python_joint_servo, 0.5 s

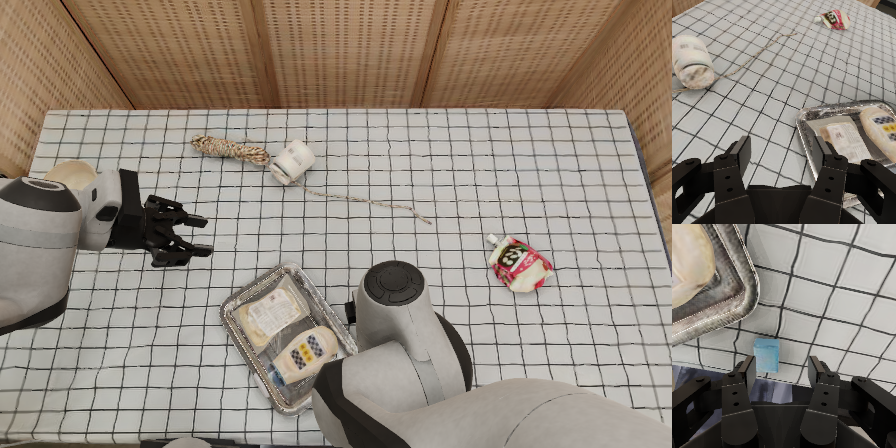R joints 26 -9 14 -170 17 145 -38, 190 -79 73, -28 -7 -96, 29 -96 -2, 47. L joints 16 2 7 -149 -59 120 84, 404 257 148, 16 -73 -66, -89 -39 22, 54. Camera 152 0 874, 37 3 -93, 7 -100 0
right.servo_j([0.449, -0.156, 0.246, -2.959, 0.291, 2.527, -0.661])
right.gripper.move(0.047)
left.servo_j([0.281, 0.036, 0.120, -2.598, -1.037, 2.100, 1.472])
left.gripper.move(0.054)

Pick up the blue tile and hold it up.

right.servo_j([0.479, -0.157, 0.290, -2.951, 0.295, 2.532, -0.590])
